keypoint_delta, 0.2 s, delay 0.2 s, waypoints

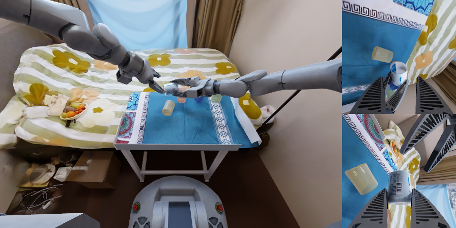R 10 491 604, -78 40 49, -18 -88 43, 63. L -59 433 567, 46 78 43, -27 -34 90, 86. Base. Head 0 51. Camera 631, -1 76 65, 100 1 0

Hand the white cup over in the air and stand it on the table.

R500500500499496501501504498 L509515507495498505502500498 B499499500 E500498
